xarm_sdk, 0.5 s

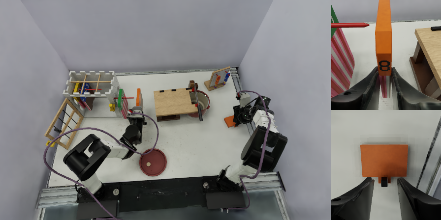R 333 -456 73, 54 13 -83, 23 -97 0, 34. L 385 93 155, 100 -6 3, -6 -100 0, 14. Camera -99 -21 995, 49 -3 -87, -7 -100 -1
right.set_servo_cartesian([333.3, -456.3, 73.2, -179.8, -33.7, 13.4])
right.set_gripper_position(328)
left.set_servo_cartesian([385.2, 92.9, 154.7, -3.8, -88.4, -179.6])
left.set_gripper_position(135)

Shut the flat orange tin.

right.set_servo_cartesian([332.4, -454.6, 83.2, -180.1, -34.7, 14.7])
right.set_gripper_position(325)
left.set_servo_cartesian([385.2, 92.9, 154.7, -0.5, -88.4, -182.9])
left.set_gripper_position(0)
